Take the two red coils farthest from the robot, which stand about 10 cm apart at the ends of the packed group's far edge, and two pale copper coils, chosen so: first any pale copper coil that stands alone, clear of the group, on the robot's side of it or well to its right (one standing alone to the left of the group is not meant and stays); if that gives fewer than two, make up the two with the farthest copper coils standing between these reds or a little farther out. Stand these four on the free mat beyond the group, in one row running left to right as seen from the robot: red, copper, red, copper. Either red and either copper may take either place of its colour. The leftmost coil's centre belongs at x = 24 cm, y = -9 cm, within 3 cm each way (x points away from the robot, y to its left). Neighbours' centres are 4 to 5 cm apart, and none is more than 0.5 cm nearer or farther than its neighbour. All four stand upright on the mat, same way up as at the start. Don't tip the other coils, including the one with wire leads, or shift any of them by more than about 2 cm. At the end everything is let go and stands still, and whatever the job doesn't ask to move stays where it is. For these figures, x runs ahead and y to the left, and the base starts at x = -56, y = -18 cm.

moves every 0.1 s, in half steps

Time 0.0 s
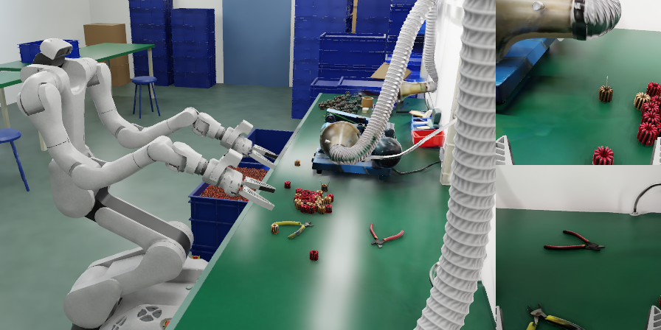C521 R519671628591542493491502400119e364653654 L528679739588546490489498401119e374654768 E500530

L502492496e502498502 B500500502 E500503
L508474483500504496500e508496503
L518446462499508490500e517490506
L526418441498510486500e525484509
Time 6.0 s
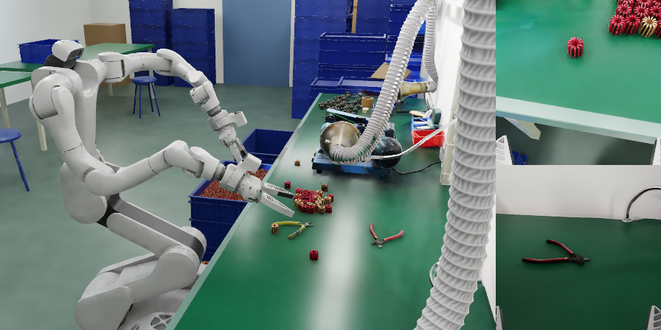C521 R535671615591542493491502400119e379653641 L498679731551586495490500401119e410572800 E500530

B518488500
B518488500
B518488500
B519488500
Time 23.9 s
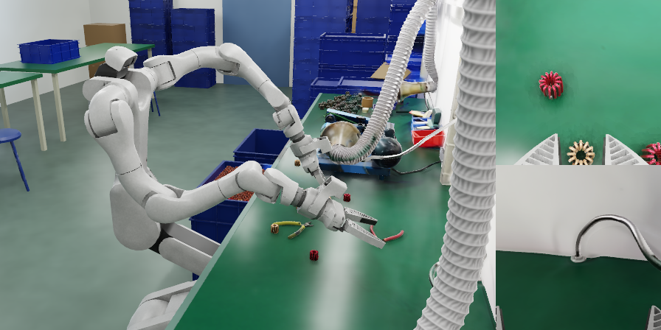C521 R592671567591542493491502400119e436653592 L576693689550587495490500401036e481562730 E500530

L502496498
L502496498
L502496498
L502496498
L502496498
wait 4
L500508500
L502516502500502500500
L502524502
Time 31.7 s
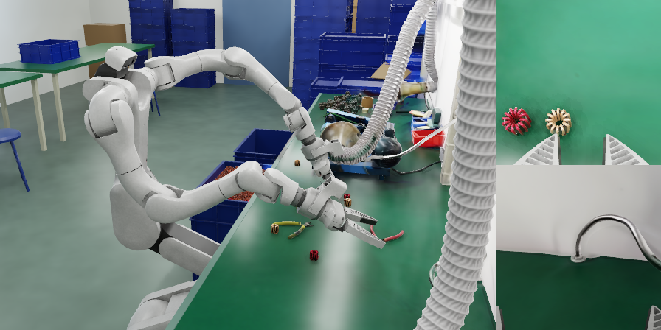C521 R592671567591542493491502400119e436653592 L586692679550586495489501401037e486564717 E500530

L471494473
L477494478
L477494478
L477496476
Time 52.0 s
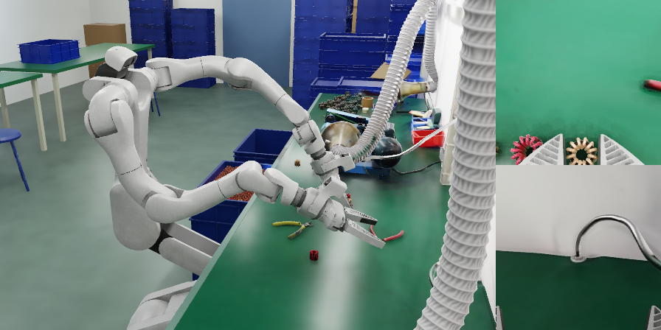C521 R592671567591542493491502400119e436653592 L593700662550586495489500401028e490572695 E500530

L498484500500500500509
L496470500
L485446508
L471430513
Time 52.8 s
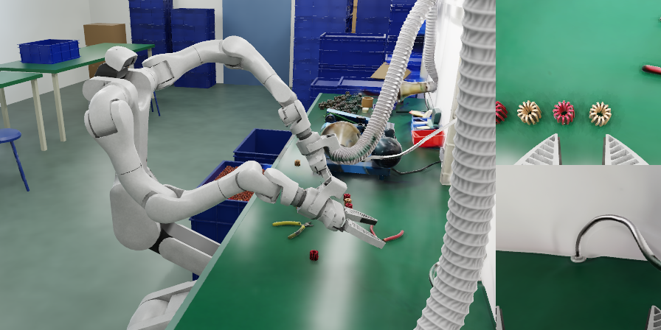C521 R592671567591542493491502400119e436653592 L580684669550587495489501401036e485554712 E500530

L467458526
L493478507
L500492500
L500496500
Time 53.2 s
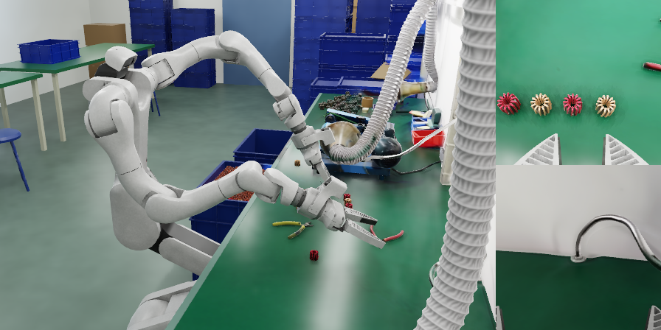C521 R592671567591542493491502400119e436653592 L576679672550586495489500401036e482550718 E500530

hold
hold
hold
hold
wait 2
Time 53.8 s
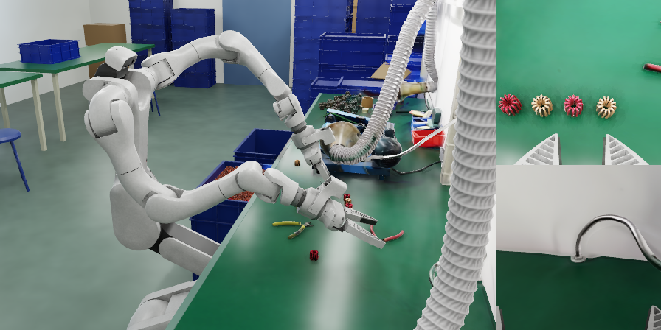C521 R592671567591542493491502400119e436653592 L576679673550586495489500401036e482550718 E500530

hold
hold
hold
hold
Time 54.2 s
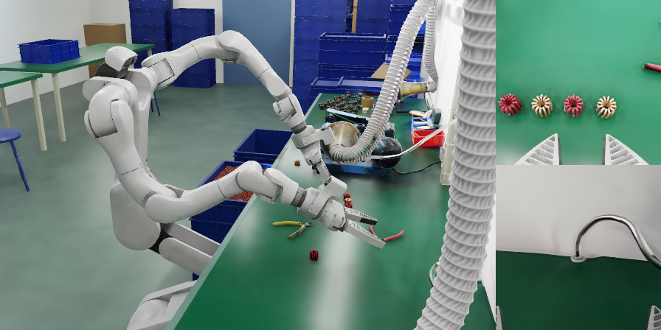C521 R592671567591542493491502400119e436653592 L576679673550586495489500401036e482550718 E500530

hold
hold
hold
hold
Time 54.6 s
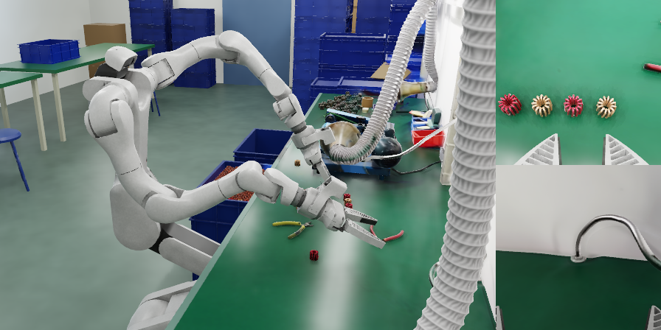C521 R592671567591542493491502400119e436653592 L576679673550586495489500401036e482550718 E500530

done
